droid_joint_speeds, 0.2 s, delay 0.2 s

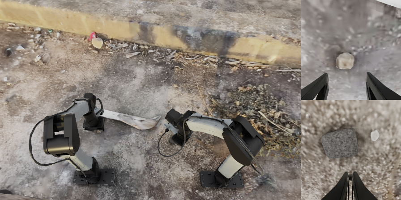R joints 45 94 53 -49 0 -5, 184 -126 33, -1 -1 -100, 77 -64 0, 8. L joints 6 92 52 -53 0 6, 244 336 38, -5 -1 -100, 0 -100 1, 52. Camera -166 5 941, 56 4 -83, 3 -100 -3

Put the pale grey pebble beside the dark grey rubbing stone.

[0.00, 0.03, -0.04, 0.08, 0.00, 0.00, 1.00, -0.02, 0.05, -0.08, 0.14, -0.01, -0.02, 0.48]
